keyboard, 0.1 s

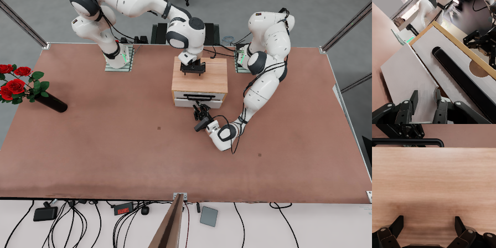R 41 843 619, -2 100 -1, -100 -1 6, 89. L 70 962 467, -51 0 86, 56 -76 33, 35. Camera 1050, 0 95 32, 100 0 0

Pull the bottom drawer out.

R> x1 L> r1 s10 k2 q1 l1 x1
